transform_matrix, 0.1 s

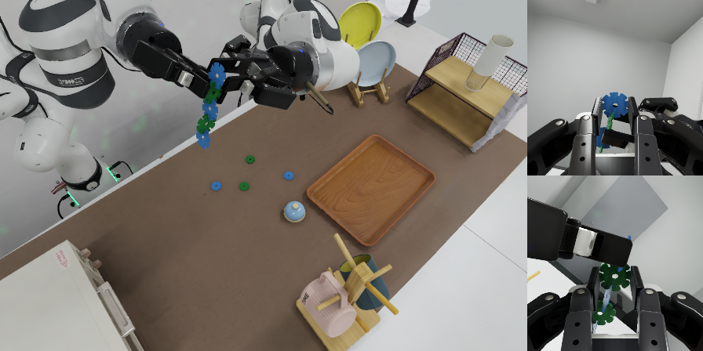R 562 -204 636, 100 5 5, 0 -71 71, 32. L 567 -181 654, 6 -89 45, -98 4 21, 32. Camera 877 -376 957, -42 36 -83, 65 76 -1
right matrix: -0.076 -0.001 0.997 0.562 0.706 -0.707 0.053 -0.204 0.705 0.708 0.054 0.636; gripper: 0.032
left matrix: 0.209 -0.976 0.060 0.567 0.457 0.043 -0.889 -0.181 0.865 0.213 0.455 0.654; gripper: 0.032

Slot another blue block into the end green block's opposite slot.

right matrix: -0.081 -0.004 0.997 0.563 0.708 -0.704 0.055 -0.203 0.701 0.710 0.060 0.637; gripper: 0.000
left matrix: 0.207 -0.977 0.059 0.568 0.457 0.043 -0.888 -0.181 0.865 0.211 0.455 0.654; gripper: 0.000
